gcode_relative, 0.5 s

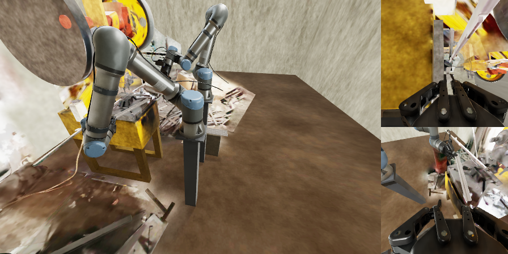R 334 -113 125, 21 60 -77, 94 -34 0, 46. L 532 230 11, 34 -94 0, 0 0 100, 12. Camera -141 956 527, 17 -81 -57, -98 -21 0

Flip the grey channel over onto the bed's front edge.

T1 G91 G1 X8.1 Y2.0 Z-17.5 A4.0 B-1.1 C1.1 S46.1
T2 G91 G1 X-21.1 Y4.3 Z4.9 A0.0 B0.0 C0.0 S0.3
